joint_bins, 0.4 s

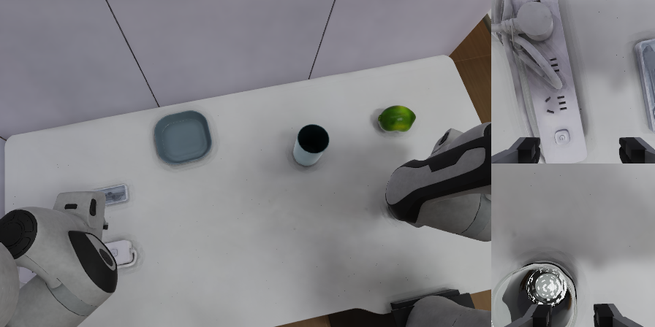R joints 1 10 -1 -170 28 180 -31, 293 -375 71, -1 0 -100, 74 -67 0, 32. L joints 2 12 -13 -167 -41 182 -3, 315 323 76, 4 -3 -100, 98 -20 4, 61. Camera 187 39 835, 30 -6 -95, -21 -98 0

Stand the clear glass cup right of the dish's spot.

99 151 154 134 126 146 126 104 150 130 109 147 143 115 172 93
